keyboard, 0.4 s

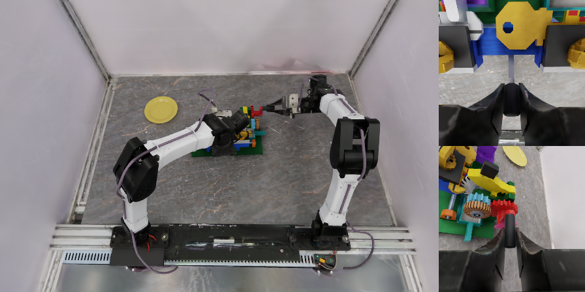R 163 810 602, -97 23 12, -3 -55 83, 15. L -13 866 445, 1 92 39, 100 -2 3, 20. Camera 962, -3 88 48, 100 3 0

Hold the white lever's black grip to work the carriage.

R> d2 f27 w35 k2 e1 l2 x15 L> r2 w2 k1 x20
